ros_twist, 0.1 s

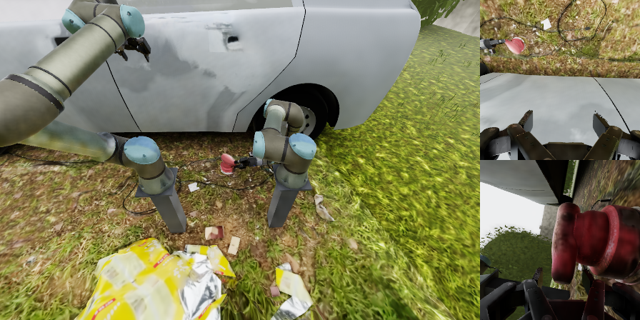R 425 -71 108, -18 98 2, 16 5 -99, 61. L 377 376 900, 45 0 -89, 0 100 0, 88. Camera -562 -7 1248, 67 -7 -74, -7 -100 3

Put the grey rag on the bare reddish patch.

right_twist: {linear: {x: 0.017, y: -0.066, z: -0.002}, angular: {x: 0.00, y: 0.00, z: 0.00}}
right_gripper: {position: 0.061}
left_twist: {linear: {x: 0.000, y: 0.000, z: 0.000}, angular: {x: 0.00, y: 0.00, z: 0.00}}
left_gripper: {position: 0.088}
